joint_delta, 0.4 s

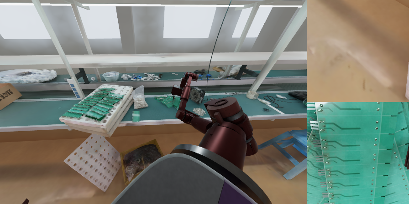R joints 140 -58 -36 -67 -18 111 3, 438 -844 50, 18 -5 -98, -92 -35 -15, 78. L joints 75 90 -78 -83 9 47 -16, 627 393 -115, 78 -1 -63, 0 -100 2, 92. Base. Head -46 34. Camera 33 -43 646, 55 -59 -58, -73 -68 0

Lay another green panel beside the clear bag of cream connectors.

R497498503504501493501499 B500500500 E500500
